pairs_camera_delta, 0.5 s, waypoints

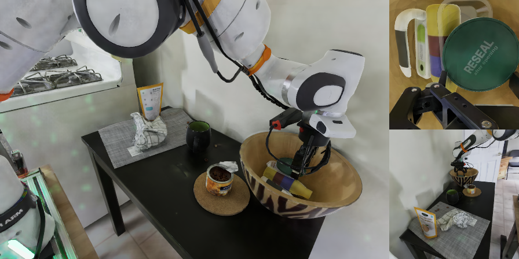R 325 129 596, -4 87 50, 72 -32 62, 79. Camera 503, 4 -85 -53

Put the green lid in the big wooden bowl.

position x=+5 y=-1 z=+2 rotation rx=+2.1 ry=-1.1 rz=+0.1 grip=-17
